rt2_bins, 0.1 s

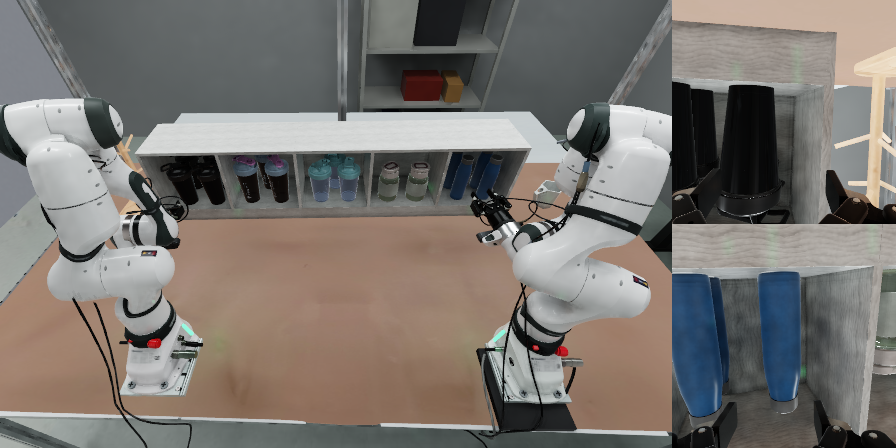R 535 -529 180, 95 28 16, -29 96 0, 67. L 494 684 149, 98 14 -13, -15 99 -3, 87. Camera -441 -3 967, 71 2 -70, 2 -100 -1

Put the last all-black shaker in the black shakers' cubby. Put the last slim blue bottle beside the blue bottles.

0 128 128 128 128 128 128 65 128 128 128 128 128 127 3
